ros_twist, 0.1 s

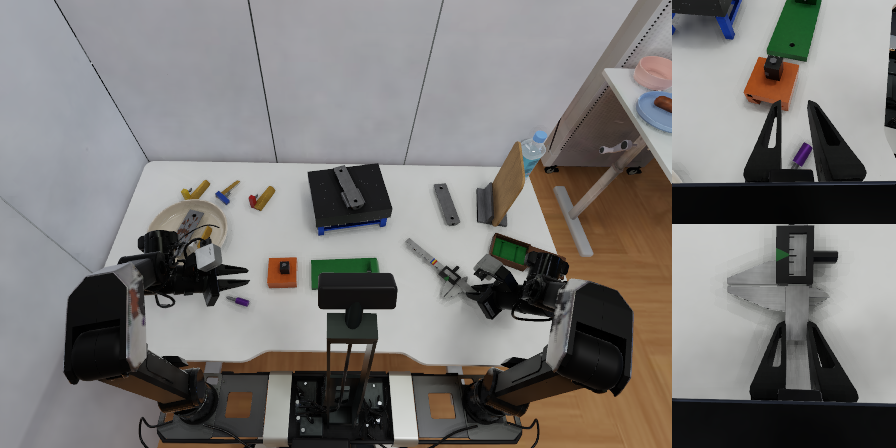R 225 -320 26, 46 42 -78, 70 -72 2, 20. L 224 221 104, 28 -84 -47, -95 -31 -1, 25. Camera -133 22 853, 56 -1 -83, 0 -100 1

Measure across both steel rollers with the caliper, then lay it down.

right_twist: {linear: {x: -0.003, y: -0.007, z: -0.026}, angular: {x: 0.00, y: 0.00, z: 0.00}}
right_gripper: {position: 0.000}
left_twist: {linear: {x: -0.018, y: 0.021, z: -0.016}, angular: {x: 0.00, y: 0.00, z: 0.00}}
left_gripper: {position: 0.026}
